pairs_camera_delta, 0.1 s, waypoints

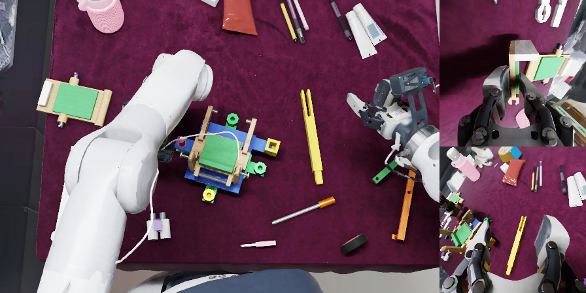R 282 -105 1156, -52 -64 56, 84 -29 45, 69. L -191 -60 1306, -50 29 82, -87 -10 -49, 12. Camera 1326, 0 -24 -97

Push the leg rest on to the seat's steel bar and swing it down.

R: position x=+0 y=+0 z=+0 rotation rx=-0.3 ry=-0.4 rz=+0.1 grip=+1 | L: position x=-45 y=+18 z=-82 rotation rx=-6.6 ry=+13.3 rz=-18.1 grip=-12
